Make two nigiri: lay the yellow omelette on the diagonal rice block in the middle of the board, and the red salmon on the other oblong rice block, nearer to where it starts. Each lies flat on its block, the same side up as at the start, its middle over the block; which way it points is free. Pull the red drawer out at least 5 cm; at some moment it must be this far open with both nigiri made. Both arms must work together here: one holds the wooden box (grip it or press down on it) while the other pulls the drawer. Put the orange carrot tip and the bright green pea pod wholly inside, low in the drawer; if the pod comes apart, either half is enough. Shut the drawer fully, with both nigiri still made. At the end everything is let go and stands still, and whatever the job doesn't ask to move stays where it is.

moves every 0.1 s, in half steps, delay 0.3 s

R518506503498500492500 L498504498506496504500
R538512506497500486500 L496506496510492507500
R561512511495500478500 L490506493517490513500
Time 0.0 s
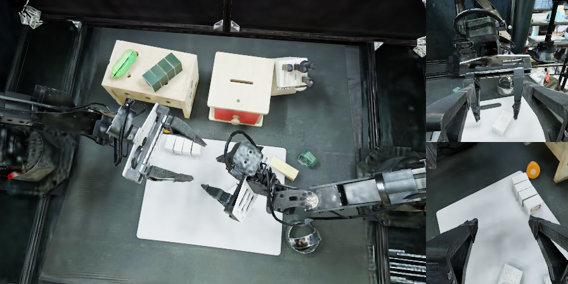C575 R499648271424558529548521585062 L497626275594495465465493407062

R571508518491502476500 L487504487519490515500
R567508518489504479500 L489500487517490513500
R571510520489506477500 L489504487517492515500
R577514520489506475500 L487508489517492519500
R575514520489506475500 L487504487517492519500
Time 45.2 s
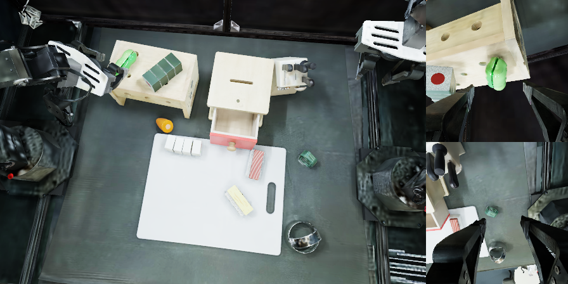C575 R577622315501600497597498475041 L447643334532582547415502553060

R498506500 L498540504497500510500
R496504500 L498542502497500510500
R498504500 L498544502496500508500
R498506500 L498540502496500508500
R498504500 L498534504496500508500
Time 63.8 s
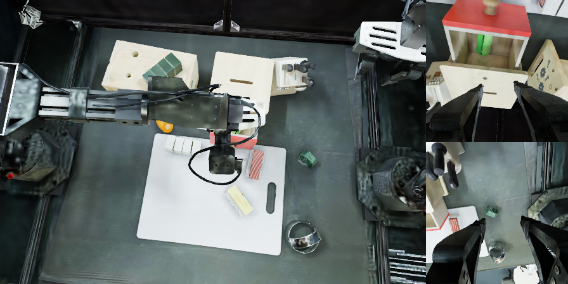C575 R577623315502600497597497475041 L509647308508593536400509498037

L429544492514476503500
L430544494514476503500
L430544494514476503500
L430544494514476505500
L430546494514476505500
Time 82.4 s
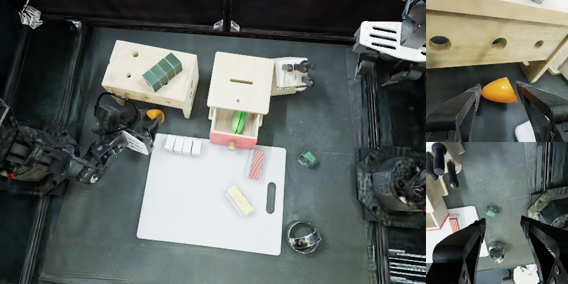C575 R577622315502600497597497475041 L461674317555530577583470452043

L494500498
L494500498
L494500498
L494502498
L494502498
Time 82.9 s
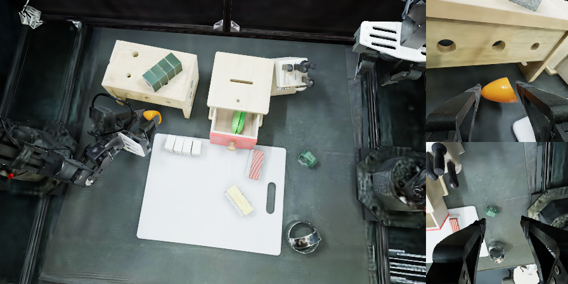C575 R577622315502600497597497475041 L460673316555530578583470453043

L496500496
L496500496
L496500496
L496500498
hold
hold
hold
L496500498
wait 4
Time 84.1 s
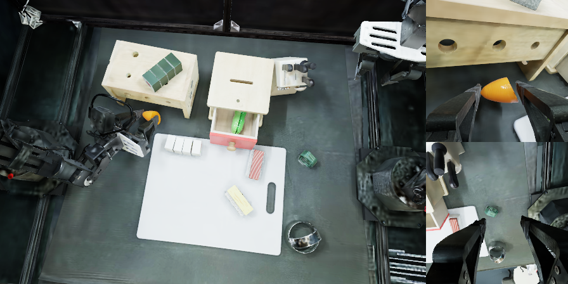C575 R577622315502600497597497475041 L460673316556531577583470452043

L498496492496508502500
L497490486490514505500
L497482474484524507500
L496476466480532507500
L500470462480538507500
L502468464482540507500
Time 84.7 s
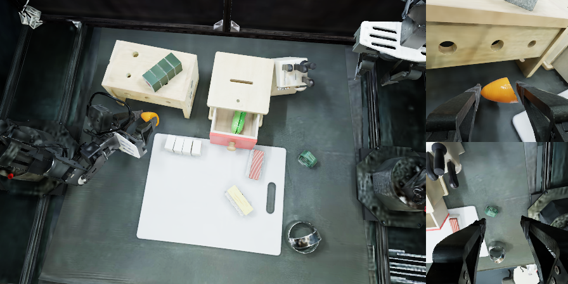C575 R577622315502600497597497475041 L459671313561536571579470447043

L508462466488540505500
L512460465492542504500
L518458467500542506500
L522460469506544508500
L529462472510542507500
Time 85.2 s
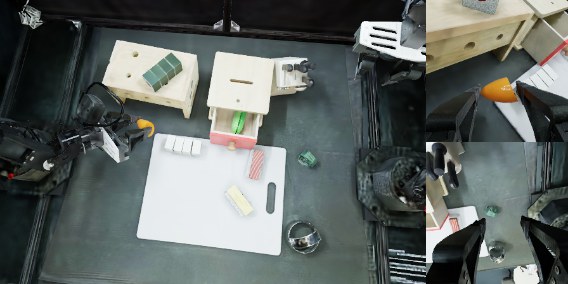C575 R577622315502600497597497475041 L460663305577546544561467428043

L537456478514540507500
L543454482519538509500
L547454483519538509500
L547458487519536509500
L548458493523536511500
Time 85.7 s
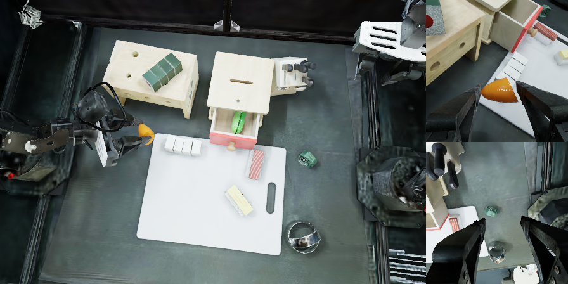C575 R577622315502600497597497475041 L464656299584550522536479409043

L548460495523536513500
L548464497523534513500
L548468501523534513500
L550468503523534513500
L550470507523532515500
